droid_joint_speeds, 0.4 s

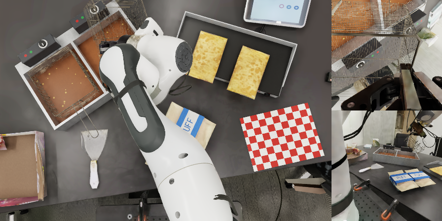R joints -23 35 39 -93 42 146 -40, 764 230 328, 35 73 -59, -39 69 62, 5. Camera 451 -1 1072, 13 5 -99, 1 -100 -5

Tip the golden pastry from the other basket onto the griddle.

[0.58, 0.00, -0.42, 0.09, -0.70, 0.10, 0.46, 1.00]
